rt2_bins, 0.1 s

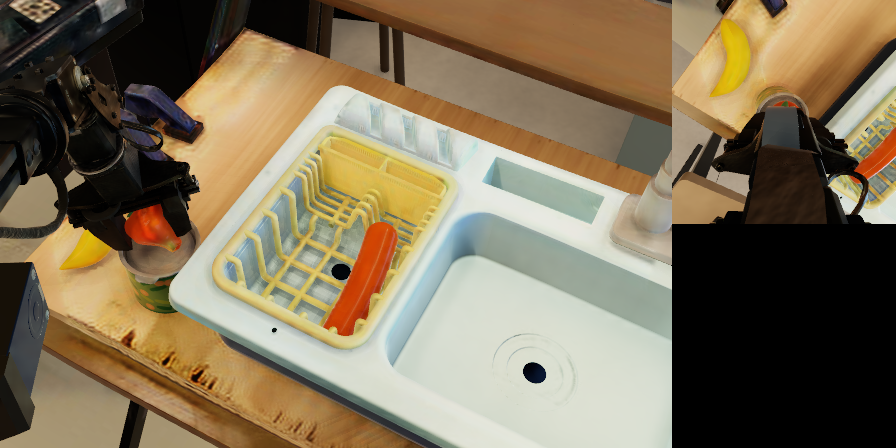R 294 153 84, 19 -10 -98, 66 -73 20, 36. Camera 33 -166 597, 52 30 -80, 50 -87 0

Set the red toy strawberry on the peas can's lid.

0 128 127 127 128 128 128 255
